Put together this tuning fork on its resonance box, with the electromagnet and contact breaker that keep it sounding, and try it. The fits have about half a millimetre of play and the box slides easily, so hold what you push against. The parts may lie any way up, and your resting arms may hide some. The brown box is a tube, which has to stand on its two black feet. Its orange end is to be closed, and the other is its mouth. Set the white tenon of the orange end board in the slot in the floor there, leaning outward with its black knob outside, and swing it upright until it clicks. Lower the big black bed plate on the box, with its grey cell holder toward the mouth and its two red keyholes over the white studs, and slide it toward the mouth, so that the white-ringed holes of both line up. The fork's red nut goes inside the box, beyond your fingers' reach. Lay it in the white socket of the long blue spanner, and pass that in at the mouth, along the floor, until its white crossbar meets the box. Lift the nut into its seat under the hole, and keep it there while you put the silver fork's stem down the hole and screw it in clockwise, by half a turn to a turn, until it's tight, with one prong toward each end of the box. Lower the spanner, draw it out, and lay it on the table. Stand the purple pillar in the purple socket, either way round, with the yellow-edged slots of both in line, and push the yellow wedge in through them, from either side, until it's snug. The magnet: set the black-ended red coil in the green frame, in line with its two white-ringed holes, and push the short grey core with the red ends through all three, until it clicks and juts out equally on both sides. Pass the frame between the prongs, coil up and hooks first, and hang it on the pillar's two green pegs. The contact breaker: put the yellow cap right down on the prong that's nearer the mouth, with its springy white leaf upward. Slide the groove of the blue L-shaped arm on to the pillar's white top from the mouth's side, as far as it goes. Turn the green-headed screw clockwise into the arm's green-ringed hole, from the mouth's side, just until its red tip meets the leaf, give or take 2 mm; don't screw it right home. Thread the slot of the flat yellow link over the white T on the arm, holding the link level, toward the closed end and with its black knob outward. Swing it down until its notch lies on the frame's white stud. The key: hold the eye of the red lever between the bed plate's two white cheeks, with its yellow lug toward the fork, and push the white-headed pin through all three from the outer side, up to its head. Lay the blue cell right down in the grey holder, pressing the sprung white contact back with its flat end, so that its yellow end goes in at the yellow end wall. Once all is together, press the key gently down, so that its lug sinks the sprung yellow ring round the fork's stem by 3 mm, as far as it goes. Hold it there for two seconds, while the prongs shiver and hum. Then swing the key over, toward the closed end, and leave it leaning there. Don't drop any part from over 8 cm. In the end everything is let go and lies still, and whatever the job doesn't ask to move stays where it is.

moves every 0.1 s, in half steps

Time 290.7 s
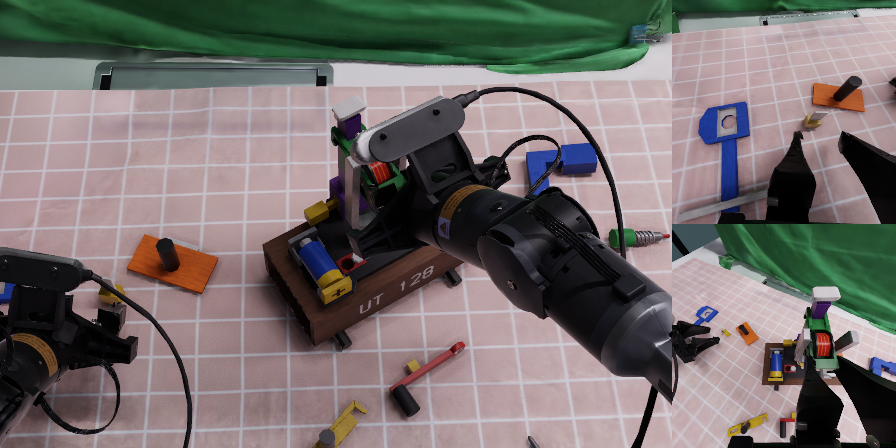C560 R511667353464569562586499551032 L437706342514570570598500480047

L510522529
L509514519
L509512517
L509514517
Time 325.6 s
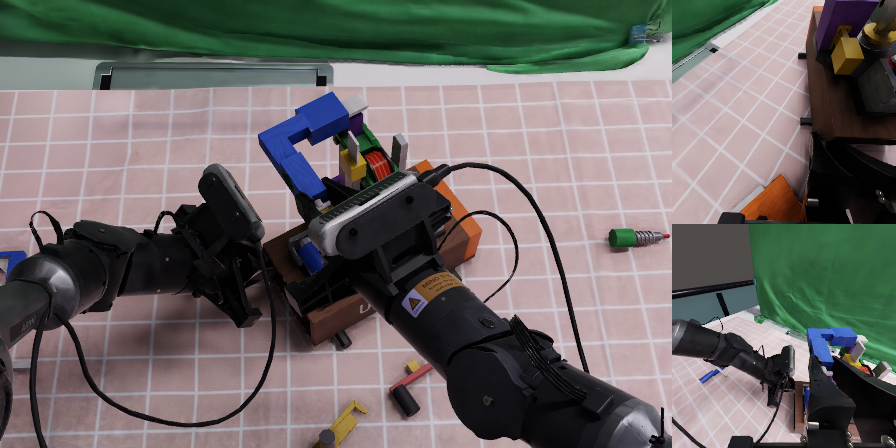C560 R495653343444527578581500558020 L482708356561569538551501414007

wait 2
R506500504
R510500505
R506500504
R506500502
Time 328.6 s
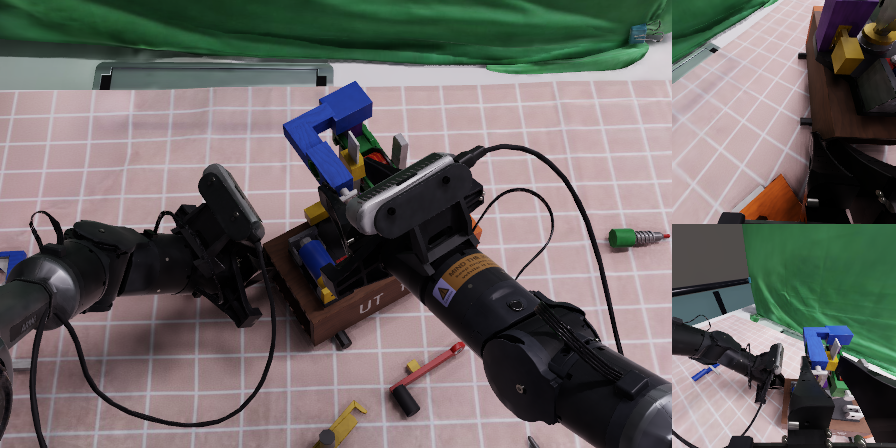C560 R501653347444528578582500558040 L482708356561569538551501414007

R510490477
R521490464
R529498454
R518524445482496497500
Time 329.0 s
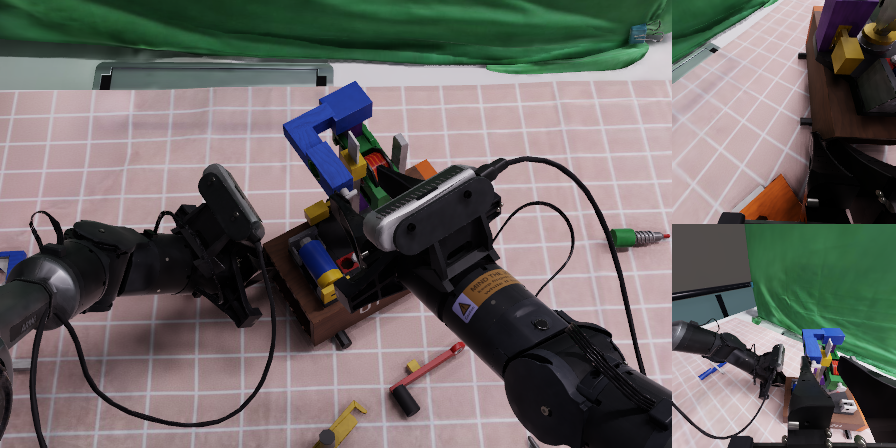C560 R504649341444527578581501558040 L482708356561569538551501414007

R504544440468492498500
R490562445456490497500
R482572449452492498500
R479574455450494498500
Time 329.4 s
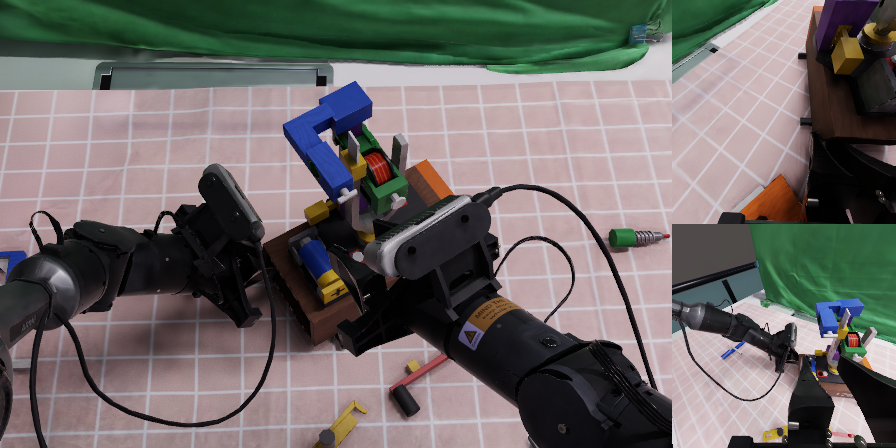C560 R503657332441543568578512561040 L482708356561569538551501414007

R477570462450498498500
R476568468451500494500
R478574472451502490500
R482574473453502485500
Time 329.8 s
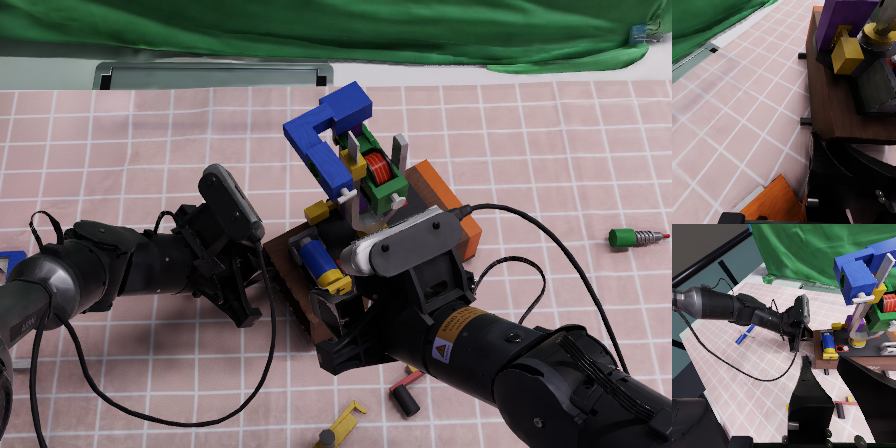C560 R499666327441561554579527555040 L482708356561569538551501414007

R484574473453504485500
R486572473455506483500
R490570473455508481500
R494568472456510479500
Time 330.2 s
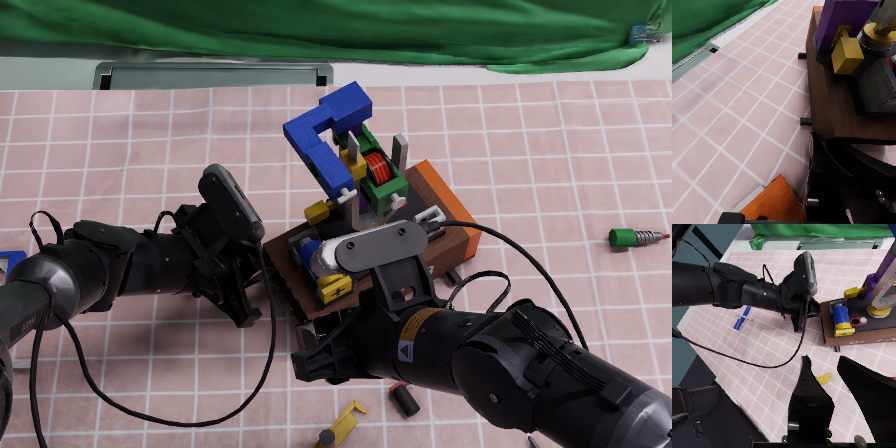C560 R496675322448576538583534545040 L482708356561569538551501414007

R496566474456512477500
R500564474458514475500
R502564474460516473500
R506564471462516471500
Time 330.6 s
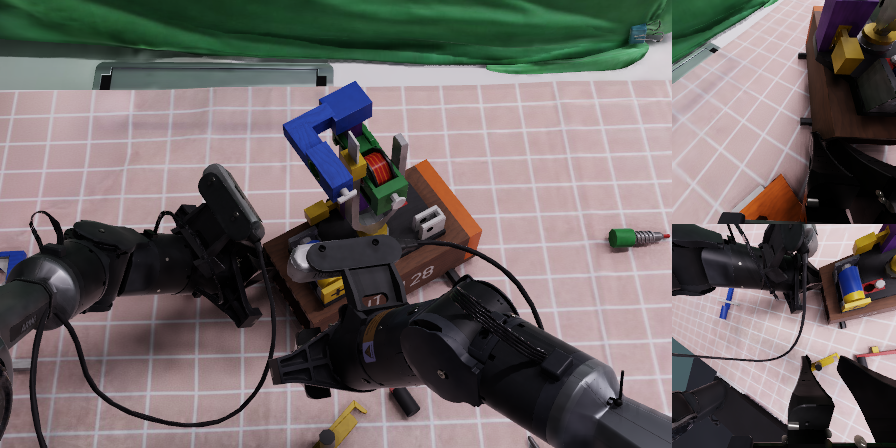C560 R495684318460589523589532531040 L482708356561569538551501414007

R508562471464516469500
R512562471466518468500
R514558473470518470500
R514550479476514476500
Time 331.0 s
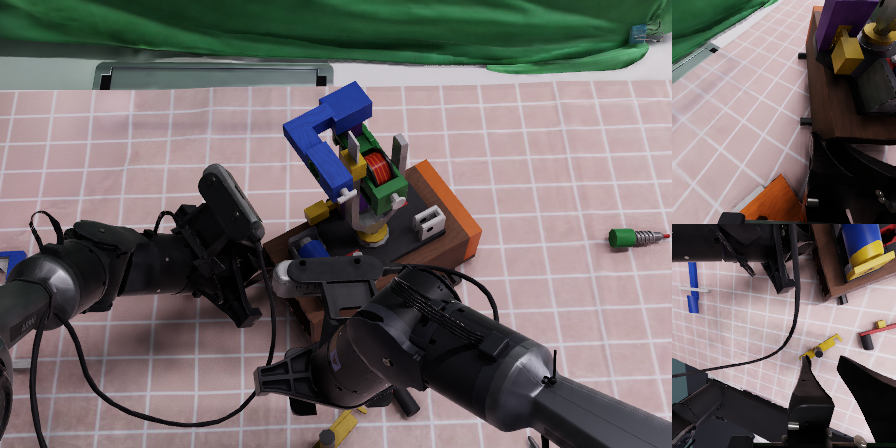C560 R495691313475596509596523517040 L482708356561569538551501414007

R515544483482510479500
R515538485487508483500
R513534489489508485500
R513530491491506485500
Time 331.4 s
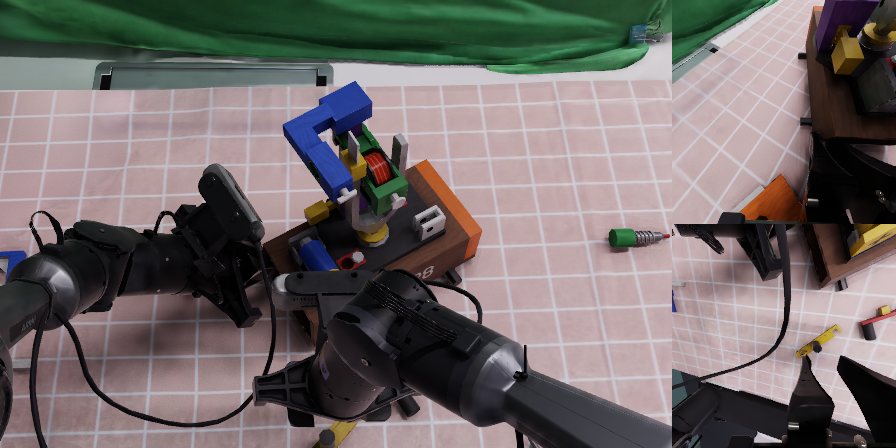C560 R496695311482598503598518512040 L482708356561569538551501414007

R513530491491506485500
R513530491493506486500
R513530491491506487500
R512526493493504488500
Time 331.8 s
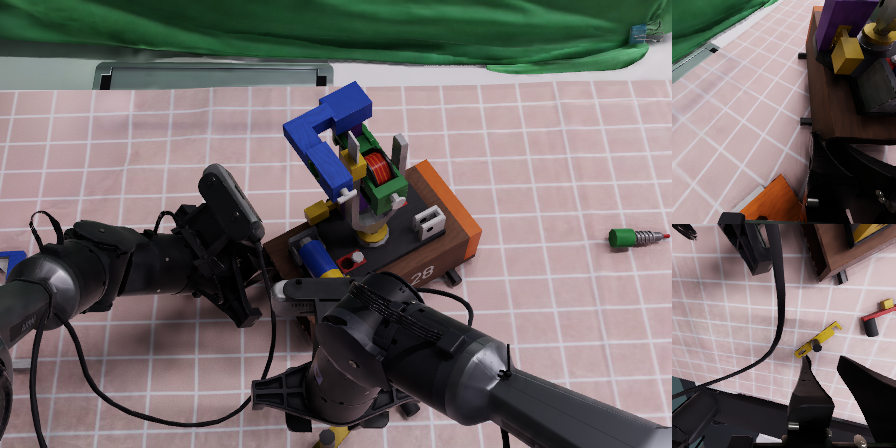C560 R497698310486599500599514509040 L482708356561569538551501414007

R512520495495502490500
R510516497497502492500
R508514499497502492500
R508512499498502494500
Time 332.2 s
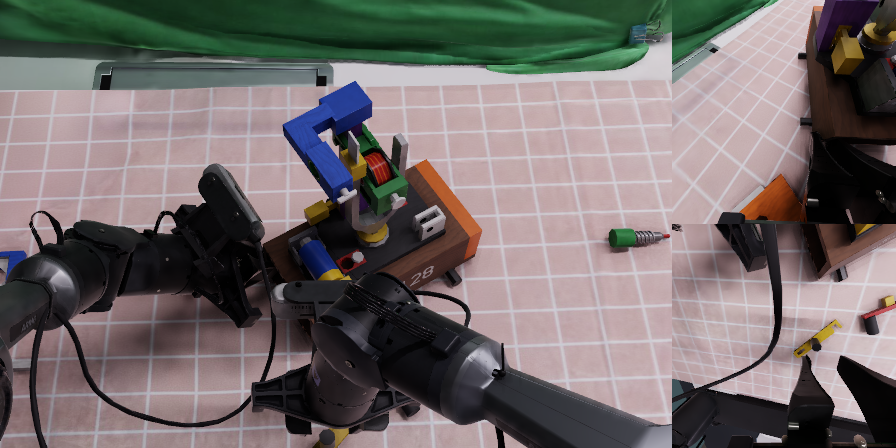C560 R497698309487599499599513508040 L482708356561569538551501414007

R508512499500502494500
R508512499
R506510500
R506508498
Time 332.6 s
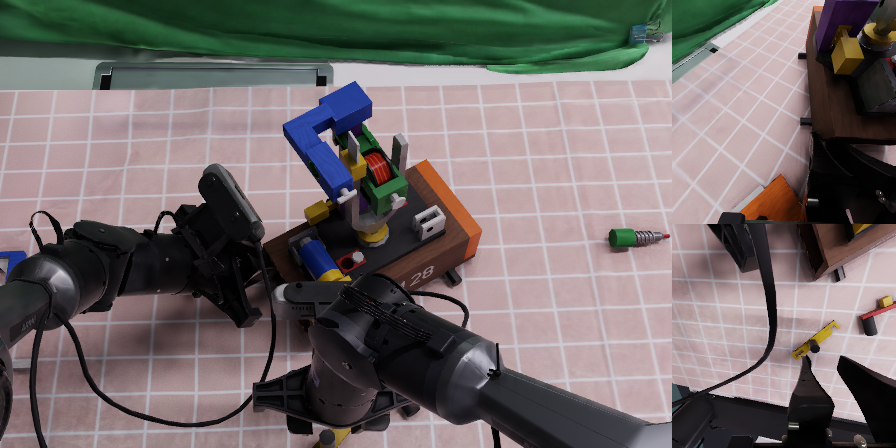C560 R498699310489599500599511508040 L482708356561569538551501414007

R504504498
R504504498
hold
hold
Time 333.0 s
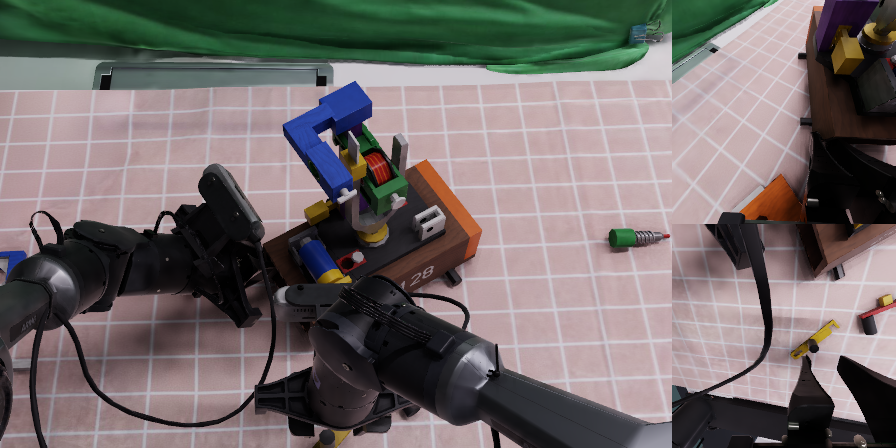C560 R498700309489599499599511507040 L482708356561569538551501414007

hold
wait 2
R498510498
R498524498498498500500
R496534496
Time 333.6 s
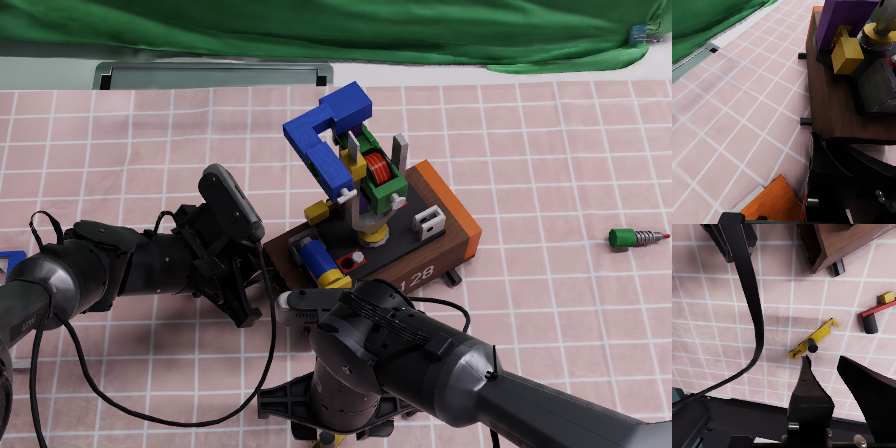C560 R499702308491600498599509507040 L482708356561569538551501414007

R494538498
R492526501
R490520501
R488518501
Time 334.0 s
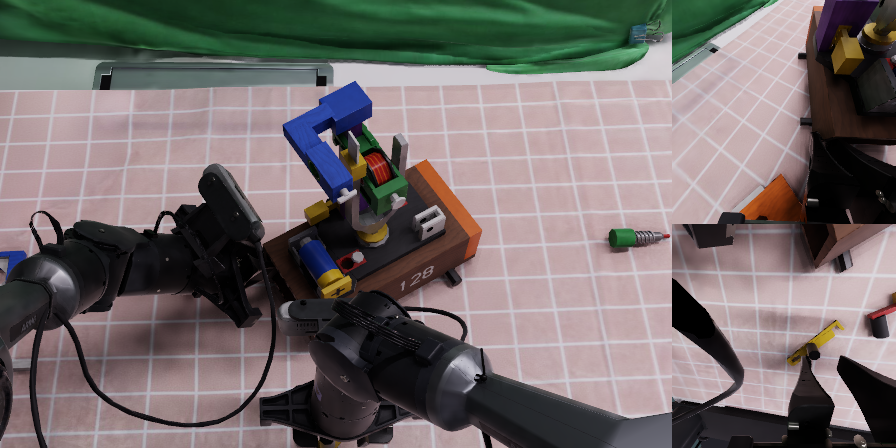C560 R499707308491600498599509507040 L482708356561569538551501414007

R488520501
R490522499
R490518499
R490516499
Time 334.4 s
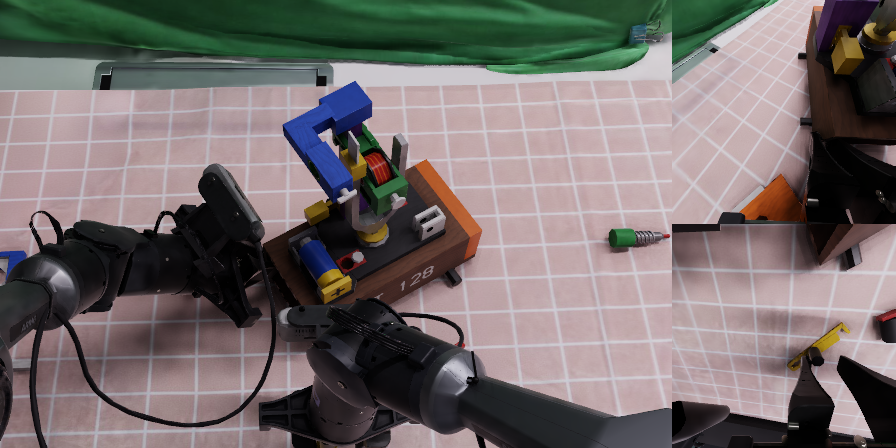C560 R499710308491600498599509507040 L482708356561569538551501414007

R490516501
R490516501
R492512501
R492506501
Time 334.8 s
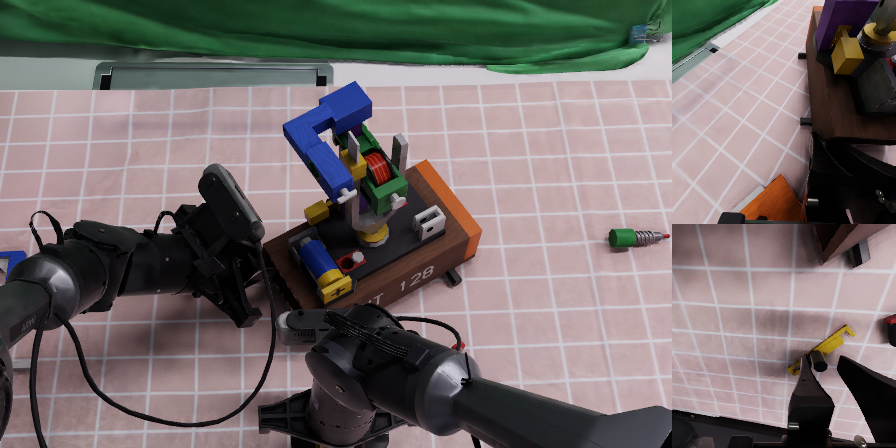C560 R498712308491600498599509508040 L482708356561569538551501414007

R492502501
R492502501
R492502501
R492502501
R494500498
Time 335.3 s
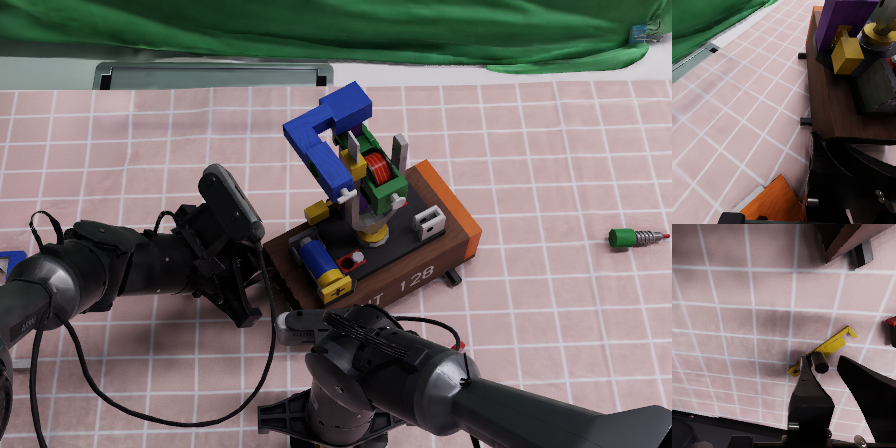C560 R498712309491600498599509508040 L482708356561569538551501414007

R496500498
hold
hold
hold
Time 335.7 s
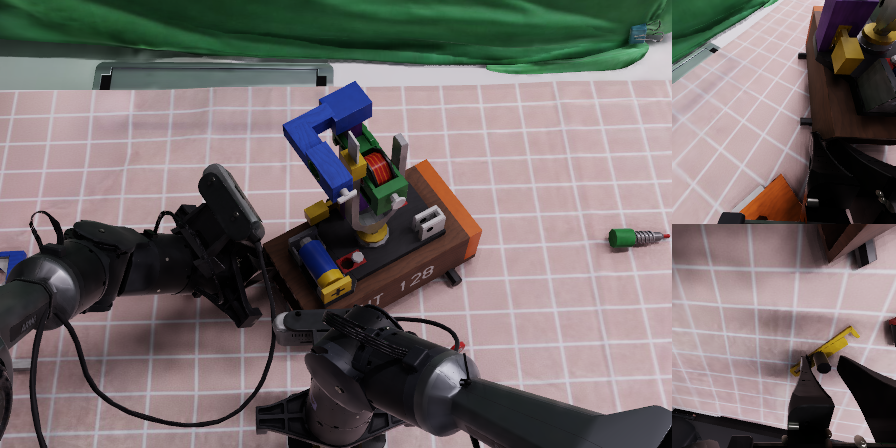C560 R498712308490599498599510508040 L482708356561569538551501414007

hold
R500500500500500498460
R500498500500500498460
R500498500500500500475
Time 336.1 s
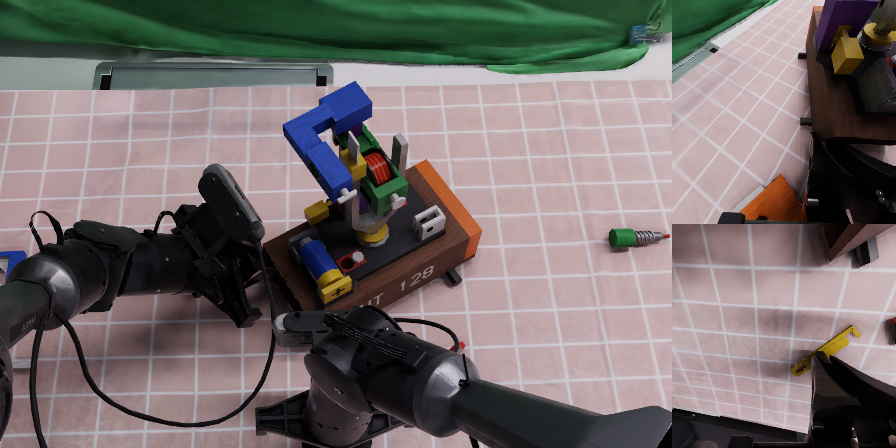C560 R497712308490600498599510508015 L482708356561569538551501414007

R500498502500500500486
R500498502500500500486
R500498502500500500486
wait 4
R500486502
R500472500
R509460489
R518450479
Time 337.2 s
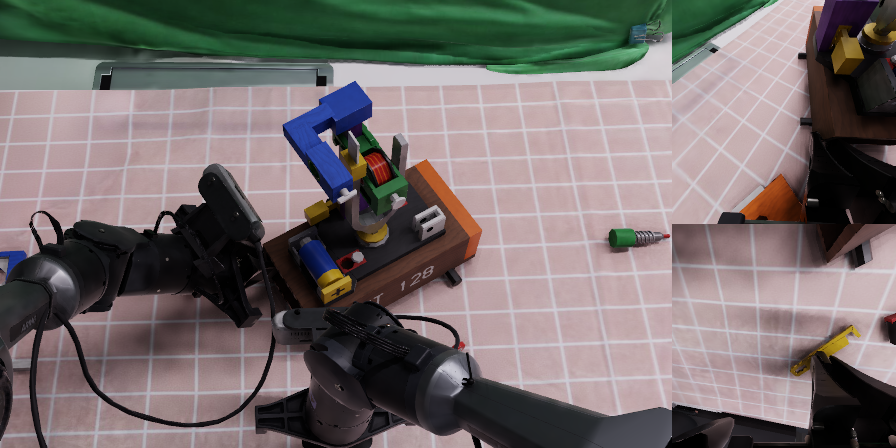C560 R498709308490599498599510509015 L482708356561569538551501414007

R526464468500502500490
R531488462
R531506462
R526508468
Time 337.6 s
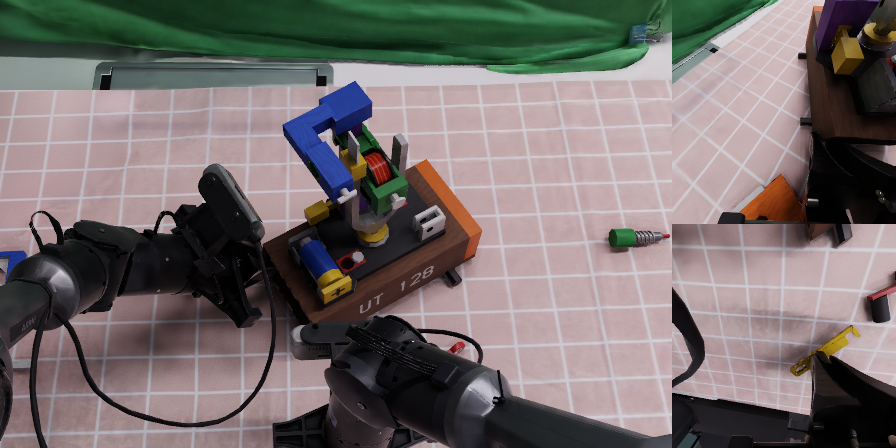C560 R503707302492600496599508509015 L482708356561569538551501414007

R516504479
R511500483
R511498485502502502490
R511498485
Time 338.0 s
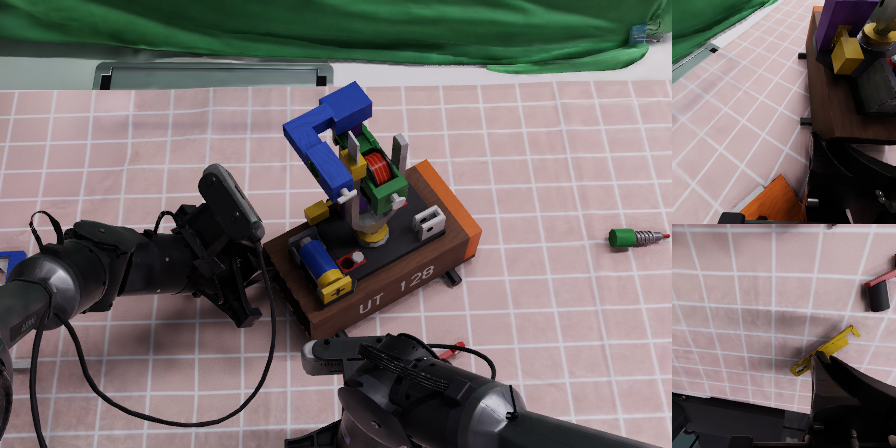C560 R505708299492600496599508508015 L482708356561569538551501414007

R511500485
R509500487
R505498492
R502496496
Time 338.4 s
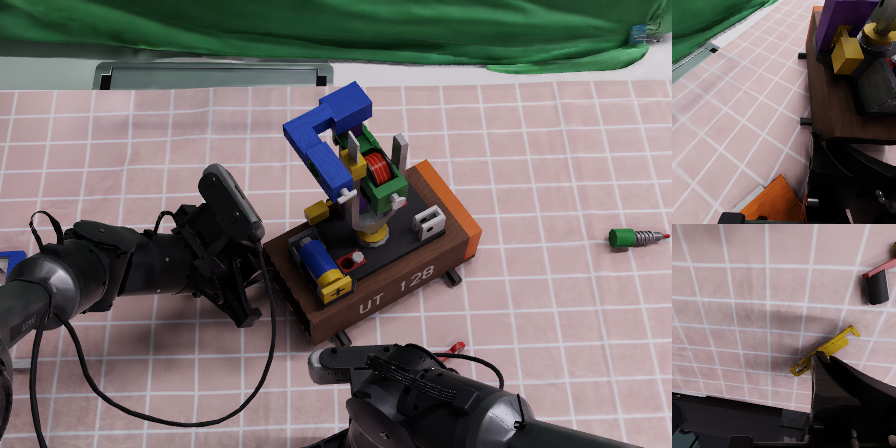C560 R506709298492600496599508508015 L482708356561569538551501414007

R500496498
R500496498
R500496498
hold
